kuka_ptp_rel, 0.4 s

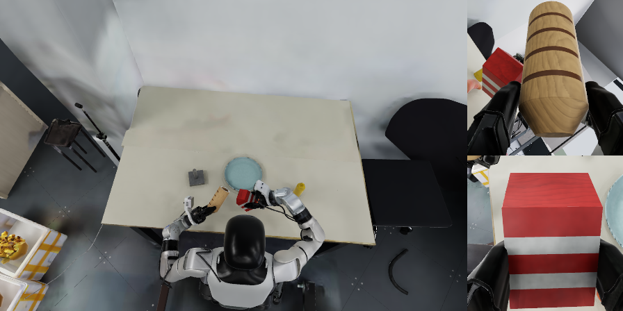R joints -55 -50 27 -9 51 58 49, 269 -20 109, 2 83 -56, 93 -22 -30, 53. L joints -2 35 13 -3 -81 51 -64, 225 118 146, 42 -82 40, -56 11 82, 48. Camera -95 42 1193, 47 1 -88, 7 -100 2

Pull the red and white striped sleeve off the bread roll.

R: PTP_REL {A1 -9.21, A2 0.45, A3 11.36, A4 -5.04, A5 -6.49, A6 6.14, A7 0.63}
R: GRIP(45.8)
L: GRIP(45.8)
